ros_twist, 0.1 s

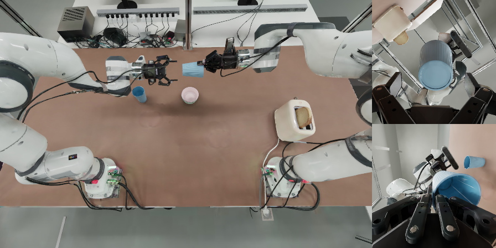R 477 -45 361, -2 99 -11, 1 -11 -99, 3. L 478 68 317, 1 -100 -1, 79 0 61, 84. Camera -52 19 932, 35 1 -94, 0 -100 -1

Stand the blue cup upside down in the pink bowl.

right_twist: {linear: {x: 0.001, y: 0.002, z: -0.004}, angular: {x: 0.00, y: 0.00, z: 0.00}}
right_gripper: {position: 0.000}
left_twist: {linear: {x: 0.000, y: 0.000, z: 0.000}, angular: {x: 0.00, y: 0.00, z: 0.00}}
left_gripper: {position: 0.085}
